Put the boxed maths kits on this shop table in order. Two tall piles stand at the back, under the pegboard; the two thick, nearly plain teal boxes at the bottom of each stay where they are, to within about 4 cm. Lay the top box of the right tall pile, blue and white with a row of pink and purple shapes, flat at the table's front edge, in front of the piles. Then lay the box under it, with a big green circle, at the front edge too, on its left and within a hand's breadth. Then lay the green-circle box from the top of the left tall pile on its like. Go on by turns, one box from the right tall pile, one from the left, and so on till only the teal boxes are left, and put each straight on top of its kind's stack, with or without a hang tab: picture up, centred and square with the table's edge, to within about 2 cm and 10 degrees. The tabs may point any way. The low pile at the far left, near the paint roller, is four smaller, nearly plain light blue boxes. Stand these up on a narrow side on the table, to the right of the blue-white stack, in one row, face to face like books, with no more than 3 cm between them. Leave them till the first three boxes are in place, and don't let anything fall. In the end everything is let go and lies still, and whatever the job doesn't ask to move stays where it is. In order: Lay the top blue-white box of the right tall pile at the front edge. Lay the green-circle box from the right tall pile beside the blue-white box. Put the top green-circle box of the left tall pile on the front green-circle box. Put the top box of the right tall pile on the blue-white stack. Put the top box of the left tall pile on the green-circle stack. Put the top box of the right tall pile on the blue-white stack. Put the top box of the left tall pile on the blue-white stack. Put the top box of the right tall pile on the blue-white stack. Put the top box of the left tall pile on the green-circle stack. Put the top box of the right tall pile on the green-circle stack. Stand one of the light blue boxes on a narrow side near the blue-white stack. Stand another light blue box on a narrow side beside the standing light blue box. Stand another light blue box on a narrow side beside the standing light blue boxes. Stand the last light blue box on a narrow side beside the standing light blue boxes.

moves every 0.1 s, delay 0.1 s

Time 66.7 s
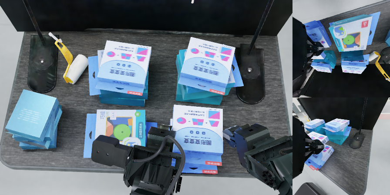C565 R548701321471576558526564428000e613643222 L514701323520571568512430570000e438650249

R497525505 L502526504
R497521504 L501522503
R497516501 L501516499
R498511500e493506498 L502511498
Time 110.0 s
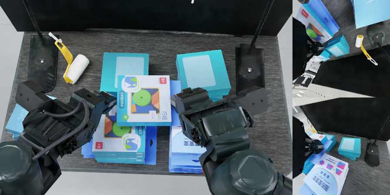C565 R517688336473576558522564427000e591646246 L481689338543567560533426558000e400631244

R476502480500501500500e481512492 L482501479500503499500
R470503475 L476503478500503500500
R472508477500500500500 L478508478
R474512479 L480511479
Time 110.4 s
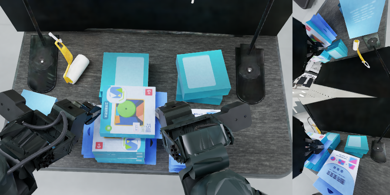C565 R508689329474576559521564426000e585650243 L472689331545566560535425557000e393627238

R484515486 L490515485
R494515494 L500515492
R498512499 L504512495
R498510499 L504510495
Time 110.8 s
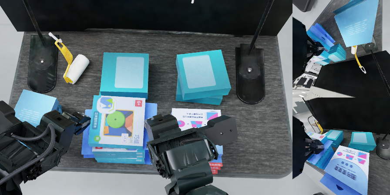C565 R503693325474576559521564426000e581652241 L468694328545567560535426557000e390625235

R502506499 L501506496
R506503498 L498503496
R508500498 L494501497
R510498500 L490499499
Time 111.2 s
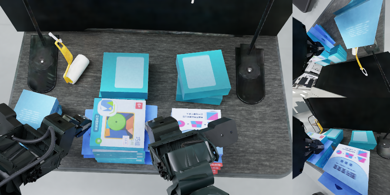C565 R504695324473576559521564426000e582653241 L468695327546566559535425556000e390625235

R511484501 L489485500
R512471502 L488471501
R509478505 L489479503
R507494505 L491494504
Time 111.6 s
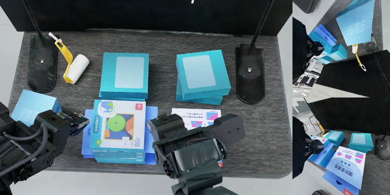C565 R505688323472576558522564426000e584651242 L467688326547566558535425556000e387622234

R507502503 L493502501
R507503503 L493503501
R505502502 L493503501e500502496
R503501502 L493502501
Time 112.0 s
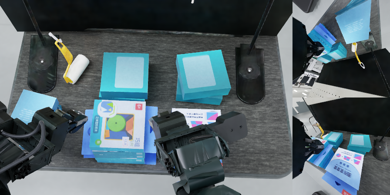C565 R506687324473576559522564426000e585651242 L466687327547566558535425556000e387621234

L496502500
L497501500
L498501501
hold
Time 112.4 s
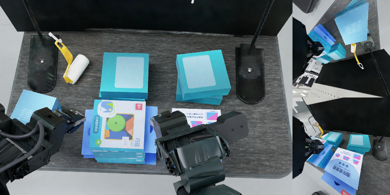C565 R507687324473576559522564426000e585651242 L465687327546567559535426557000e387621233

hold
hold
hold
R505494499500501501500 L496497501501505505500
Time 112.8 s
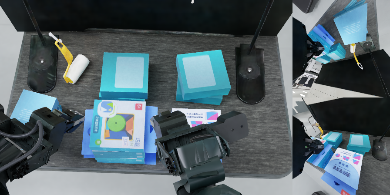C565 R507687324473576559522564426000e585651242 L465688327546567559535426557000e387621233

R510488498501502502500 L491495502502511510500
R512485498501502503514 L484495505503512513514
R512486497500501504510 L483497506502512513510
R513486498501501504526 L484498505502512513526
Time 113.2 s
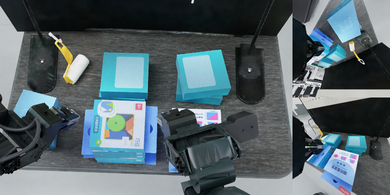C565 R511683324473575560518565427006e589650241 L461687327545572553554431548006e386618235

R514486498501502503519 L483498507503512514520
R513487496500502503536 L483499506503513513536
R513487496501501504527 L483499506503513513526
R514488497501501504539 L482500506503512513539
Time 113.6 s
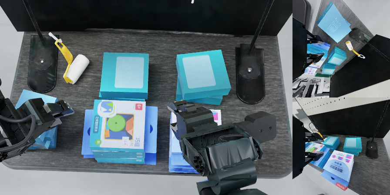C565 R517677323471573562513567427042e594649238 L455687328540579547575442533042e385614238

R514487497500502503527 L485499506503512513527
R513486497501502504535 L485500506502512513536
R514487497501501504523e510500488 L486500506502513513523
R515488497500501503524 L485500506503512513524
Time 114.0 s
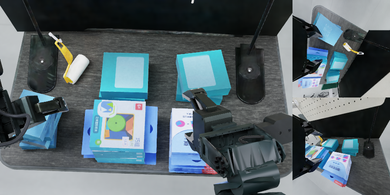C565 R523672323469570564508569428086e599648235 L449688330532584543590458515086e386612241

R514487497500502503514 L486499506503512513514
R514487497501502504509 L487500505503513513509
R514487496501502504500 L487500506503513512500
R509492498 L493500503501507506500
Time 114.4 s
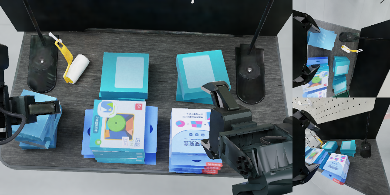C565 R529666322467568565503570428106e604647231 L442688331523588541597477496106e387610244

R506493498 L494499503501506506500
R508493497500500502500 L492501502501508508500
R509492498501501503500 L493500504501508507500
R505495499 L496500503501505504500
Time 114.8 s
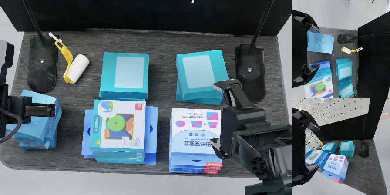C565 R533663321467567566500570429106e607645229 L439689332518590540598488485106e388609246

R503497498 L497500502501503503500
R504496498 L496501501501504504500
R504495499500500501500 L497500501501505505500
R504495498500500502500 L497500501501505505500
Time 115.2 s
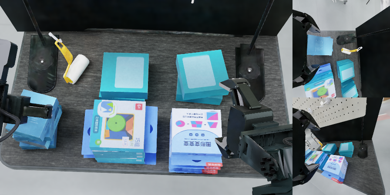C565 R535662321467566567499571429106e609645228 L436689333514590541597494478106e388609247

R504495498 L497500502501505504500
R503496499500501501500 L498500501500504503500
R501498499
hold
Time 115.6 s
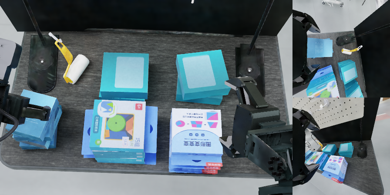C565 R537660321466566567497571429106e610644227 L435689334512591541596500473106e389609249

hold
hold
L501511506
L501522512
L502527512
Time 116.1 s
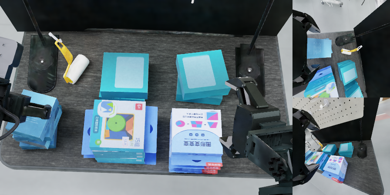C565 R537660321466566567497571429106e610644226 L435692336512590541596500472106e390610250

L502526511500501500500
L502523507
L501520502
L501513500499500500485
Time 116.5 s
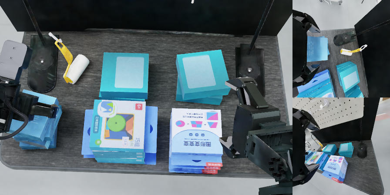C565 R537660321466566567497571429106e610644226 L436701340512590541596500471106e394614254

L501508500499500500485
L501504501500500500469
L500503500500500500477
L500501500500500500486
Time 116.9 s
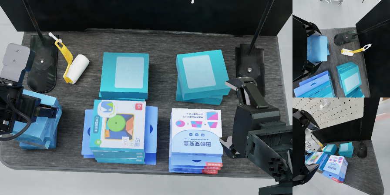C565 R537660320466566567497571429106e610644226 L436704340512591541596500471085e396615254

L500500499500500500487
L500497499500500500487
L500494499
L499489500
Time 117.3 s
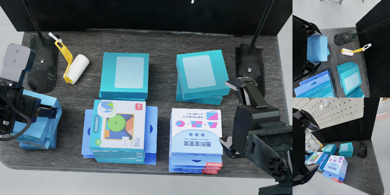C565 R537660320466566567497571429106e610644226 L436704340512591540596500471085e395615254

L499486502
L499487502
L499490502
L499491501
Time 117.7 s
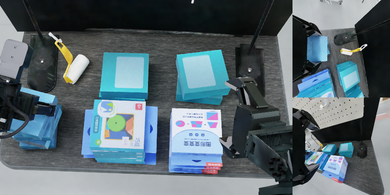C565 R537660320466566567496571429106e610644226 L436700340512591540596500471085e394613254

L500490501
L500490501
L499492502
L499495501
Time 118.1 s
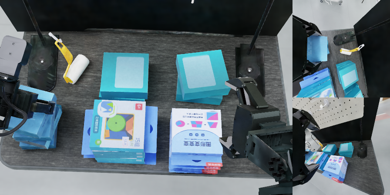C565 R537660320466566567496571429106e610644226 L436697340512591540596500471085e394612254

L499497501
hold
hold
hold
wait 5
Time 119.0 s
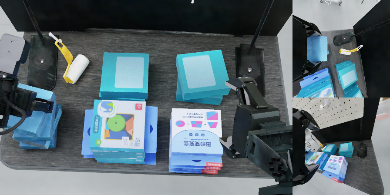C565 R537660320466566567496571429106e609644227 L436696340512591541596500471085e394612254

R498500500 L511495500499494495490
R496500500 L521490501498488490490
R496500501 L527488502498486488490
R497501501 L528488501498486487490
R496501501 L529488500498486487490
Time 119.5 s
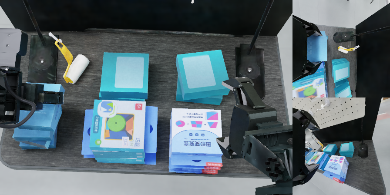C565 R535660320466566567497571429106e608645227 L444691341518590541598485489085e394614253

R496501501 L529489499498486488490
R496500501 L530490499498487488490
R496500501 L530491499498486487490
R495501501 L530491499497486487490
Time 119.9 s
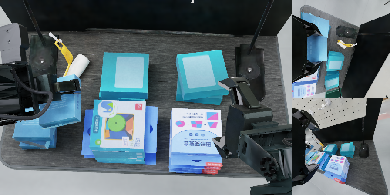C565 R533660320466566567496570429106e607646228 L456686341525587543594467511085e395617252

R495501501 L531492497497487487490
R495501501 L532492498498486487490e509520494
R495500501 L532493497497486487490e511522494
R495500501 L533494497497486486490
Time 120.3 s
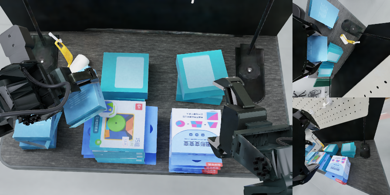C565 R531660321466566567496570429106e605646230 L467681342531583547582451531085e397623250

R495500501 L532494498498486487490
R495501501 L533495497497486487490
R495501501 L534496496497487487490
R495501501 L534497497497487487490
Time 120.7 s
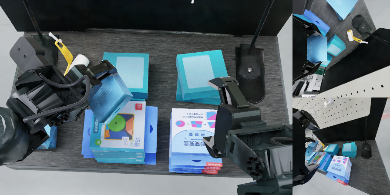C565 R529660321466566567496570429106e603647231 L479678342536578552562439549085e404632249

R495501501 L534498497497486487490
R495501501 L534499497497486487490
R495501501 L535501496497486486490
R495500501 L534503497498486486490e537527491
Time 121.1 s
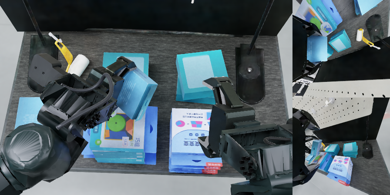C565 R526660321466566567496570429106e601648232 L492677342538573557537431562085e414641248

R495501501 L534504497498486487490
R495501501 L533508496496486486490
R495501501 L533510496497486486490
R494508508 L524504494498492492490
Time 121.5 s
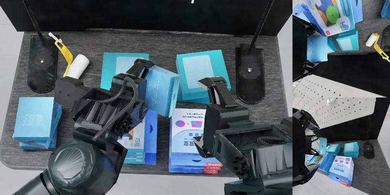C565 R524660321466566567496570429106e599649233 L505678342539567564509428569085e428650245

R493514514 L516498490
R494514514 L509494493
R496510512 L509496493
R498506507 L507498495
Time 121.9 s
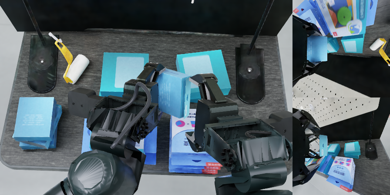C565 R521665325466566567497570429106e596650235 L510678340539566565503429571085e434653243

R499505506 L505498496
R498505507 L505498496e499497505
R498505507 L505497496e498497506
R498504507 L504497498
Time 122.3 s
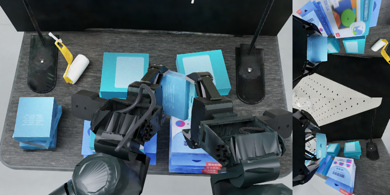C565 R520667328466566567497570429106e595650235 L512677338539566564503429571085e435652244

R498504507 L504498498
R500502505 L503499498
R500501503501500500481e497503497 L503498497
R500501504501500500481e496503498 L503498497
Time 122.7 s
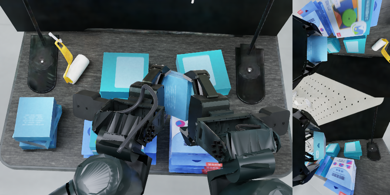C565 R519668329465566567497570429104e593651236 L512676338539566564503429571085e434652245

R501503503500500500470 L503499498
R501502503500500500481 L503500499e498496506
R501503501500500500487 L503499499e498496506
R501501501500501500487 L503497499
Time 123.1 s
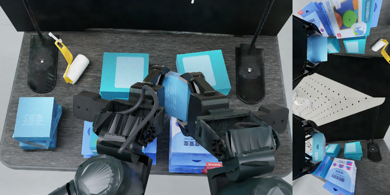C565 R519669330465565567497571429085e593651236 L512677338538566564503430571085e434651245

R501501500500501499487 L503498499
R501502501 L503498499
R501502501 L503498499
R501502500 L503499499
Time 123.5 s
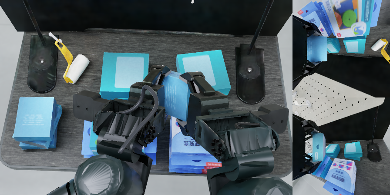C565 R519669330465565567497571430085e592651236 L512676338538566564503429571085e434651246

R501502500 L502499499
R501502500 L502499499
R501502500 L502499499
R501502500 L502499499
R500502500 L502499499
R500502500 L502499499
R501502500 L502499499
R501502500 L502499499
R501502500 L502499498500501500522
R500502500 L502498498500501500522
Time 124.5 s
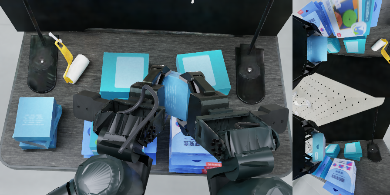C565 R519669330465565567497571430085e592651236 L513676338539566564503429571087e434651246

L499499498500500501517
L494501499499499501505
R511499504500495495490 L489491489
R521499507499490490490 L483482481
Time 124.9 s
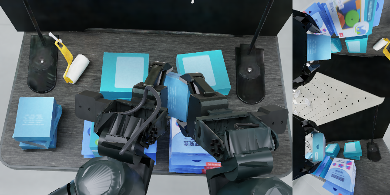C565 R519670330465566566499570429085e593650236 L513674336540566564504429571106e433651246

R519497508500494493490 L488489488
R519497508501493493490 L481504497500505507500
R523501507500488489490 L469514500500510513500
R534499513500488486490 L460514504501511515500
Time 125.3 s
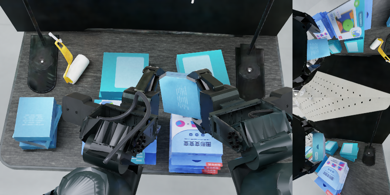C565 R527670332465571561518569429085e602644238 L508671331540568561512430570106e425649245

R532499512500487486490 L460512504501511514500
R533500511500487486490 L459511505501511514500
R532502510500487486490 L459512505501511515500
R531505510500487486490e513482505 L459513506501511515500
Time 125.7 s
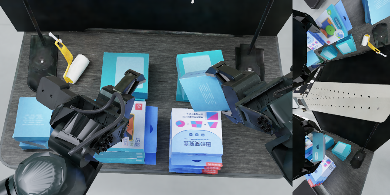C565 R539671336469579553545562436085e612634241 L494676331537575555539434564106e411641245

R531508508499487486490e510484505 L460513504501512515500
R532508509500488487490 L459512505501511515500
R531509509500487487490 L459513505501511515500
R528515506499487486490 L460513505501511515500
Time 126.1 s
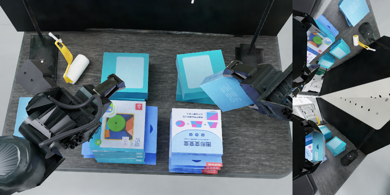C565 R551675338475585547569550447085e617627244 L480681332531581549563443553106e401631246

R527516506500487486490 L459512505500511515500
R524519504499487486490 L460511505501511515500
R524521504499487486490 L459511506501511515500e490487499
R518524502499487487490 L460513504500511514500
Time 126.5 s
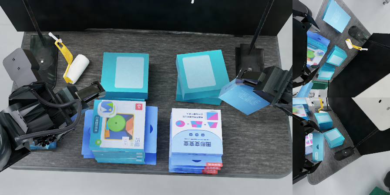C565 R562683340484589542587533463085e618623248 L466686332523586545582458538106e395624246

R516526500499487486490 L459511505501510514500
R512528499499486486490 L459511505501511514500
R510528499499487487490 L461512504501512514500
R506526497499488488490 L463510505501510514500
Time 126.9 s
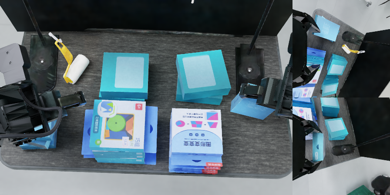C565 R568694340494592539597514481085e615621252 L452691333514589542595475521106e393619247

R504522497499490490490 L469508504501508511500
R502517498499492492490 L474507503501506509500
R502509499500495495490 L482504502500502506500
R500502500 L486503502500502504500
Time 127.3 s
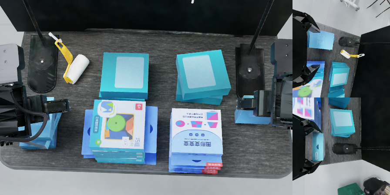C565 R569702339501593537600501495085e612622255 L443694334506590542599489509106e392617248

L484504502500503505500
L484504501500503505500
L486503502500502504500
L487503502500502504500
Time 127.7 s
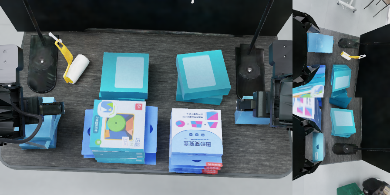C565 R569703339502593538600500495085e612622255 L439695334504591542600494503106e391616248

L487503502501502503500
L488503501501501503500
L487503501500501504500
L491502501
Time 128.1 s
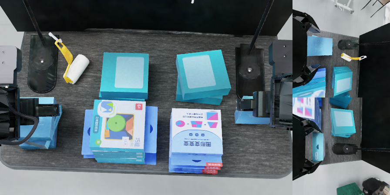C565 R569702339502593538600500496085e612622255 L436696334502591542600498499106e391615248

L494500502
L496500501
L496500501
L497500500
